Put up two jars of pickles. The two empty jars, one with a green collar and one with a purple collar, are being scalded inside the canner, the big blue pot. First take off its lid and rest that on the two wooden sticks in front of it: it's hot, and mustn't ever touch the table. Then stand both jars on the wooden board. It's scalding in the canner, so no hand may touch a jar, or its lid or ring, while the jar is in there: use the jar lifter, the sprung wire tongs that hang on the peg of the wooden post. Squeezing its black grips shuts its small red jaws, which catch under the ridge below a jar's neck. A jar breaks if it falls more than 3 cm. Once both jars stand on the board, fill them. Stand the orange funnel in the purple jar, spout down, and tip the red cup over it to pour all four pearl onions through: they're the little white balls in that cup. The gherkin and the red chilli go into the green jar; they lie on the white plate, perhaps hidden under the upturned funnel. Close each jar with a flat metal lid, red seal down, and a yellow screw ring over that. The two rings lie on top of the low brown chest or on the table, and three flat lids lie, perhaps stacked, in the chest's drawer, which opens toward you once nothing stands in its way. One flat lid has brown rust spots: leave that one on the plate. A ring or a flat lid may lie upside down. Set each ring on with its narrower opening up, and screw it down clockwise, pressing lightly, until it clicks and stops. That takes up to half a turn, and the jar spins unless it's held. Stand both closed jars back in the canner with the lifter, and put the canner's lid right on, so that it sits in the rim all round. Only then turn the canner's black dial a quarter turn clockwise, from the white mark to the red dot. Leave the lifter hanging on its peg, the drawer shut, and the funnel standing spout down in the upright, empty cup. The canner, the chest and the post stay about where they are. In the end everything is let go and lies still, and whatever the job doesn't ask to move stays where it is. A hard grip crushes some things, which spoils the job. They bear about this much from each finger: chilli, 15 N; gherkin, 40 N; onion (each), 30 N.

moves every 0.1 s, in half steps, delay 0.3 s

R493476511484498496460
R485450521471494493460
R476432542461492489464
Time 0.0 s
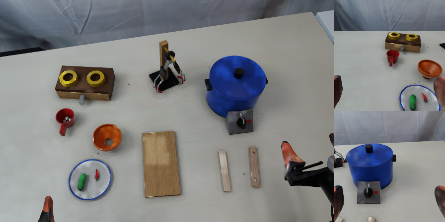C559 R569640312483525595599506516100 L425640283490528595599498511100

R471430555459490489484
R470450569459490489495
R469464573459492489500
R476478562469494491500
R473490564472494489500
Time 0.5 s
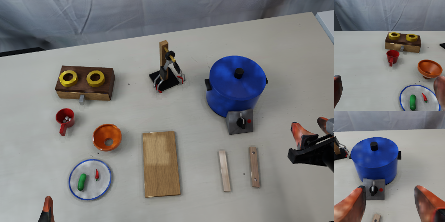C559 R565630319481546587598505519050 L425640283490528595599498511100

R474498570472494489500
R473500574472494489500
R471508575472494489500
R469518575474494490500
R466524576474494490500
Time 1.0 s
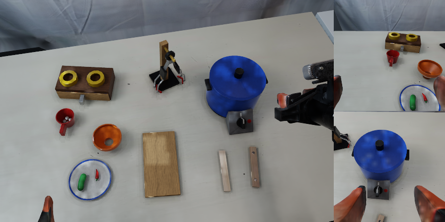C559 R560626332480566572597504523050 L425640283490528595599498511100

R480520553481496492500
R480522551483494492500
R477532554481494492500
R471540565478494489500
R480530545483496492500
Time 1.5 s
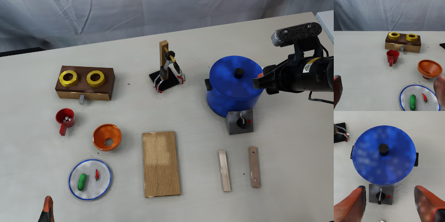C559 R554630346482580558597503525050 L425640283490528595599498511100

R480534543483496492500
R479542547483496492500
R473554555479494491500
R476560552481494492500
R480558543485496493500
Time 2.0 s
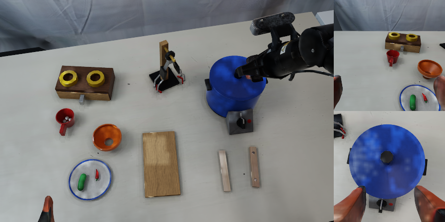C559 R549637357484587546596503528050 L425640283490528595599498511100

R484550533489496493500
R488540526491496494500
R492524519495496495500
R495520513
R497518512
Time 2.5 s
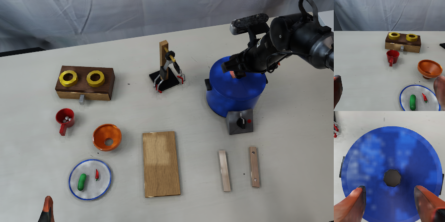C559 R544649365487593535595502530050 L425640283490528595599498511100

R499518512
R499516514
R498514516
R499514514
R499516514
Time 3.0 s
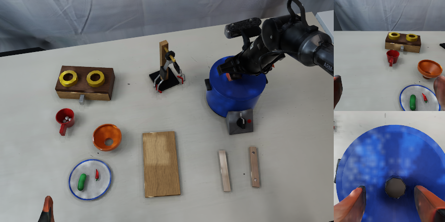C559 R543654367488594532595502530050 L425640283490528595599498511100

R499514512
R500510508
R501504506
R501502504
R501504504
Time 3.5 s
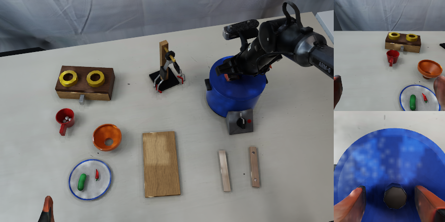C559 R543657369488594532595502530050 L425640283490528595599498511100

R501502504
hold
hold
hold
hold
hold
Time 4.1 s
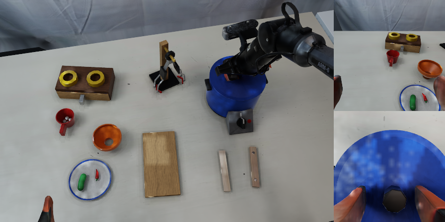C559 R543657369488594533595501531050 L425640283490528595599498511100

R500500498500502500460
R500500500500502500460
R500502500500502500474
R500500500500500502488
R500500500500500502488
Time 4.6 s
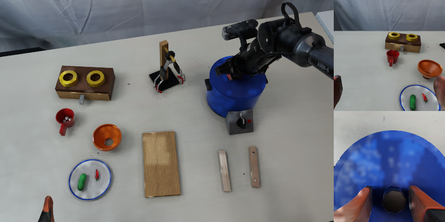C559 R543657369488594533595500531030 L425640283490528595599498511100

R500500500500500500488
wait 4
R501474496
R502448492
R504446462500498500490
R508444438502494500490
R508454428502492500490
R510470418500490500490
R509478414500490500490
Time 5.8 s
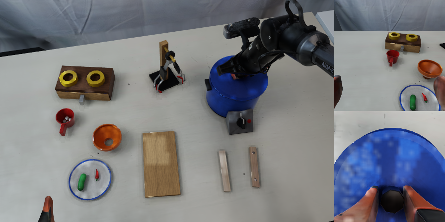C559 R544652365488594533595500532023 L425640283490528595599498511100

R509480414500490500490
R505484415502488502490
R505486415503488503490
R502490418503488503490
R499504424503488503490
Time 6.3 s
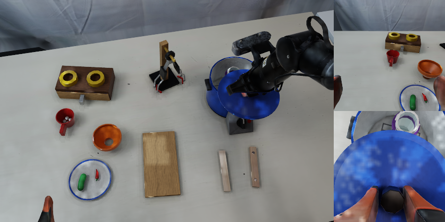C559 R546649350488594531593500537023 L425640283490528595599498511100

R494516427503486503490
R491524430505486503490
R487536438505486503490
R485546447505488503490
R483550455505488503490
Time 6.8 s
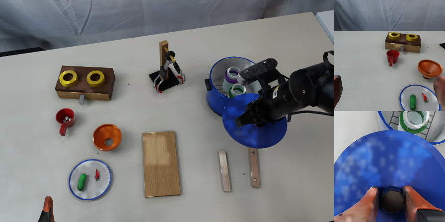C559 R548652332485595529589500545023 L425640283490528595599498511100

R480556461505490503490
R479558465505490503490
R480556469505490503490
R486540480504494501490
R490536490504496501490
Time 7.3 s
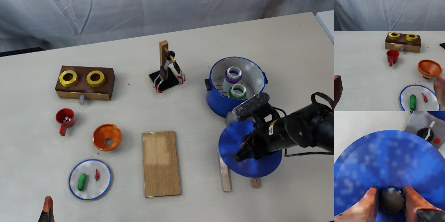C559 R546664320482594528584500554023 L425640283490528595599498511100

R493534496
R495534497502496500490
R495530497
R494524499
R494518499
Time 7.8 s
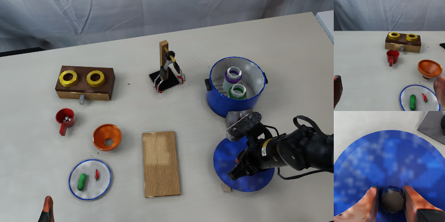C559 R544673315481594528582500557023 L425640283490528595599498511100

R496512499
R498510502
R498512502
R497516503
R498514502
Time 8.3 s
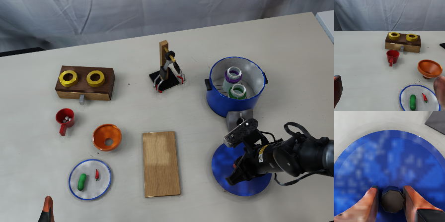C559 R543678314481594528582500557023 L425640283490528595599498511100

R498508502
R500506500
R500506500
R500506500
R500506498
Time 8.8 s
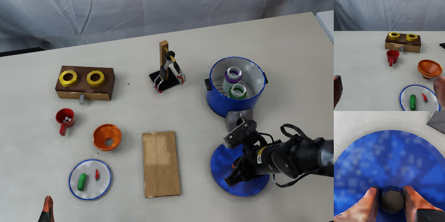C559 R543679315480594529582500557023 L425640283490528595599498511100

R500506498
R500506498
R502506498
R502506498500498500524
R502506498500498500524
R500504498500500500516
R503504497
R503504497
R503502497
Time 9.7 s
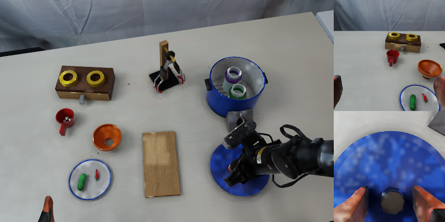C559 R543680315479593530581499558045 L425640283490528595599498511100

R503502497
R505466495
R506432491502498500500
R486428517505498503530
R464438549512500509531
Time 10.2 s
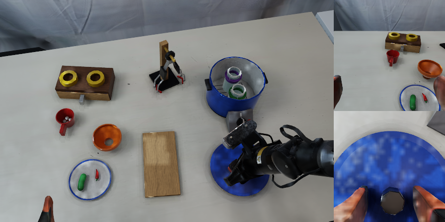C559 R543680315479593530582500557045 L425640283490528595599498511100

R448448574518502512517
R458462560514502511500
R455466564514502511500
R451466571516502512500
R443462581519502515500
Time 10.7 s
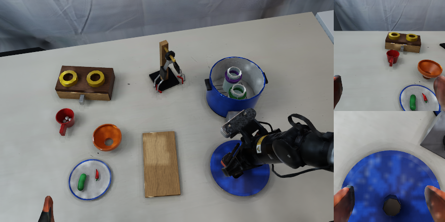C559 R539671319477592532581500558076 L425640283490528595599498511100

R454466568515502514500
R454464568516502512500
R451462573518502512500
R442458583519502515500
R452462567517502514500
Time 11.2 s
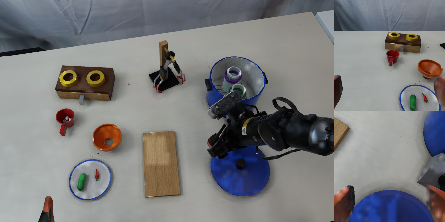C559 R531668330473588539581500558076 L425640283490528595599498511100

R452462567515502514500
R449460571517502514500
R443456581519502515500
R454460568517502514500
R452458567517502514500
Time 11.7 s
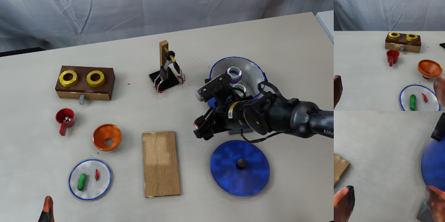C559 R523665342468583545582500557076 L425640283490528595599498511100

R452458569518500512500
R448456574517502514500
R454456566516500512500
R461466557514502511500
R467474548510502509500
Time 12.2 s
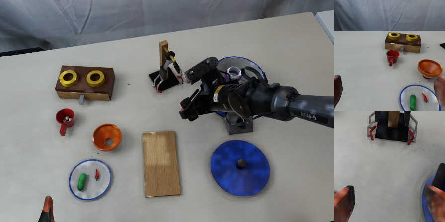C559 R514662354464578552582500557076 L425640283490528595599498511100

R472478543510502509500
R475478537509500506500
R478476534509500506500
R478474532509500506500
R481476529509500506500
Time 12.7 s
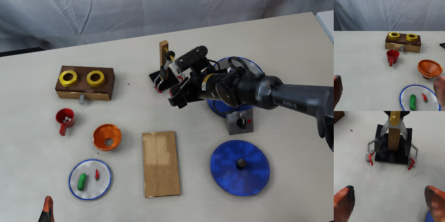C559 R508662363462574555583501556076 L425640283490528595599498511100

R481476529509500506500
R481474529509500506500
R484472525509500506500
R487470520507500506500
R490472516507500506500
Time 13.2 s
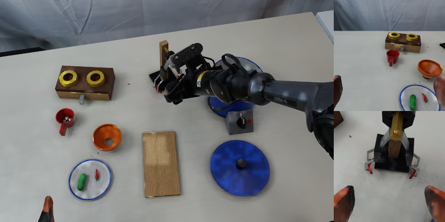C559 R505663366461574556583501556076 L425640283490528595599498511100

R491472514507500506500
R493472513507502506500
R493472513507502506500
R493476513505502505500
R494480509505500503500
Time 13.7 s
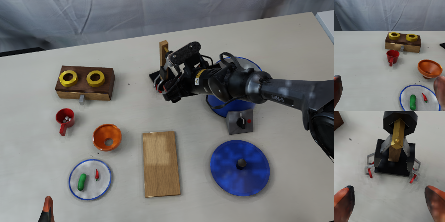C559 R504662368461573556582500557076 L425640283490528595599498511100

R497486505
R500492502
R500494500
R500494500
hold
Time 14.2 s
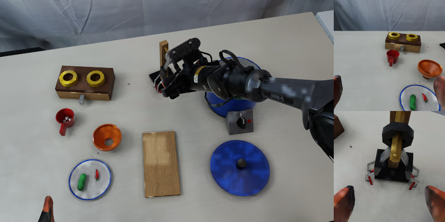C559 R503660369460571558583501556076 L425640283490528595599498511100

hold
hold
hold
R495510515
R489516528
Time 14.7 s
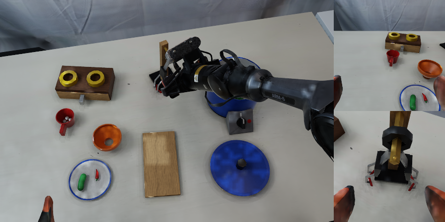C559 R503660369460570558583501556076 L425640283490528595599498511100

R489518528
R490526524
R489528520
R489528520
R490528516
R496524509
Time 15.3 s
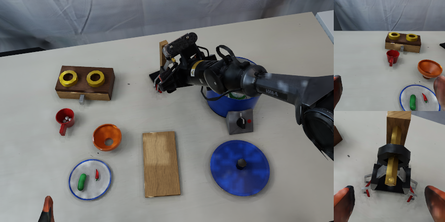C559 R501660374459569560582500557076 L425640283490528595599498511100

R496524507494502499500
R496524507494502499500
R496526509494502499500
R496526509495502497500
R499526506495502497500
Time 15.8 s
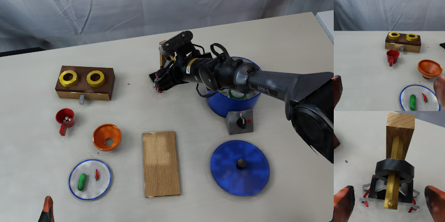C559 R499662377459569560582500557076 L425640283490528595599498511100

R500522500495502497500
R503520497495500497500
R503520497495500497500
R503520497495500497500
R503520497495500497500
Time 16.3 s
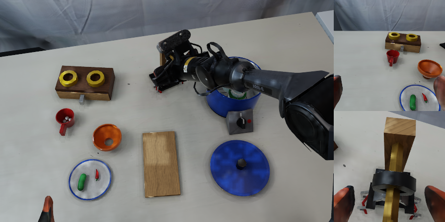C559 R498663379459568560583501556076 L425640283490528595599498511100

R503516497495500497500
R503510497
hold
hold
hold
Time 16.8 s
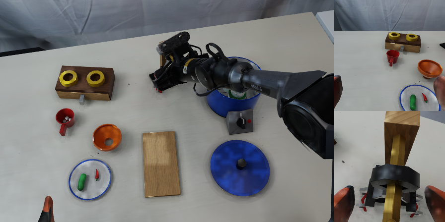C559 R498665379460570559583500556076 L425640283490528595599498511100

R500500500500500500469
R500500500500500500469
R500500500500500500482
hold
hold
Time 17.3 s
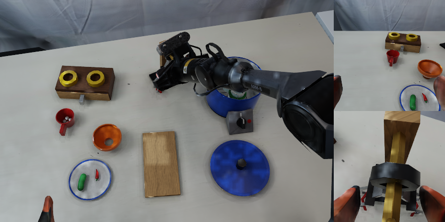C559 R498665379460570558583501556055 L425640283490528595599498511100

hold
R500494502
R500490502
R500490502
R498492502
R498492502
R498492502
